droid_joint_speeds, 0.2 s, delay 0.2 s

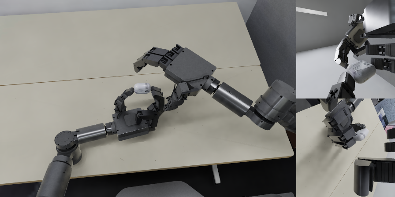R joints -65 76 -152 119 153 33 55, 442 -41 246, 0 42 -91, -96 -24 -11, 121, tips -61 -30 152, -103 -170 146, -75 -186 143, -6 -90 64. L joints -102 -93 -80 59 -92 -69 90, 467 16 186, 56 -7 82, -25 -97 8, 43, tips -57 84 126, -68 144 127, -38 151 126, -11 105 32. Camera 58 47 887, 48 -6 -88, -12 -99 0

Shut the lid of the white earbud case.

[0.06, -0.20, 0.07, 0.06, 0.11, -0.08, 0.05, 0.00, 0.000, 0.000, 0.000, 0.000, 0.000, 0.000, 0.000, 0.000, 0.000, 0.000, 0.000, 0.000, 0.10, 0.00, 0.02, 0.19, 0.01, 0.05, -0.29, 0.67, 0.000, 0.000, 0.000, 0.000, 0.000, 0.000, 0.000, 0.000, 0.000, 0.000, 0.000, 0.000]
